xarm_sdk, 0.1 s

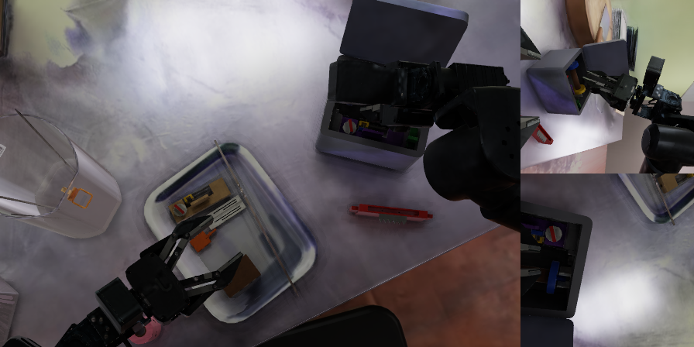R 430 -202 140, 28 22 -93, 92 -33 20, 16. L 290 55 192, 40 -90 -18, -91 -41 0, 53. Camera 206 25 1006, 19 -5 -98, -26 -97 0
right.set_servo_cartesian([429.6, -201.8, 140.2, 167.8, -17.1, 74.2])
right.set_gripper_position(131)
left.set_servo_cartesian([289.6, 55.4, 192.5, 178.5, -79.9, -64.5])
left.set_gripper_position(425)

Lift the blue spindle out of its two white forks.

right.set_servo_cartesian([439.7, -201.4, 138.0, 165.0, -14.9, 78.4])
right.set_gripper_position(138)
left.set_gripper_position(431)
